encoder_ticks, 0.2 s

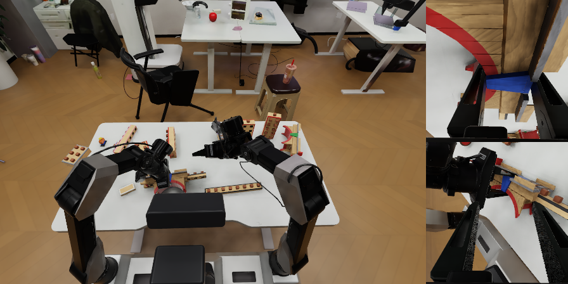R joints 30 107 -85 23 37 25, 324 -28 218, 22 81 -54, 45 -57 -68, 51. L joints -32 115 -78 37 -6 -130, 309 107 64, 17 -18 -97, 98 13 14, 38. Camera -86 -54 804, 62 -4 -78, -4 -100 1
2393,3267,1076,2312,2466,2328,51,1683,3358,1160,2472,1985,569,38

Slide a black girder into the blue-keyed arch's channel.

2393,3267,1076,2312,2466,2328,51,1682,3365,1158,2478,1989,569,0
